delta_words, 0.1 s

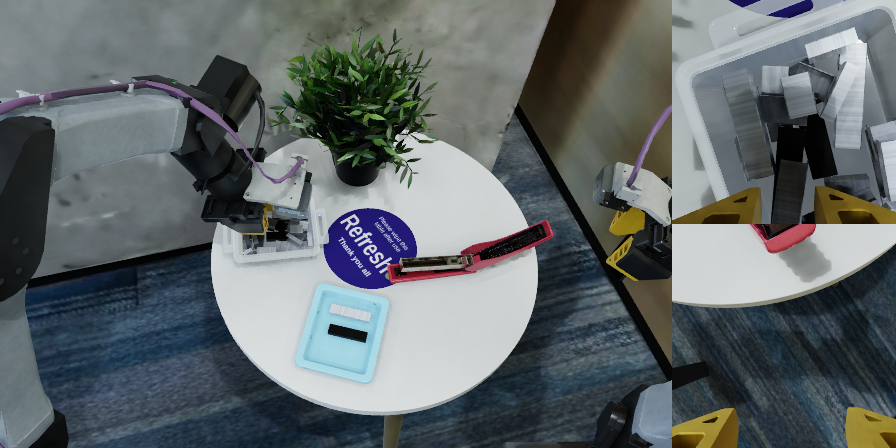R 356 630 375, -44 89 15, 32 0 95, 42. L -90 682 449, 36 93 6, -18 13 -97, 19. Camera 718, 1 84 54, 100 -1 0

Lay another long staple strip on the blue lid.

R tipaway 0 close 1 L left 1 down 8 near 2 tipnear 1 ccw 1 close 1
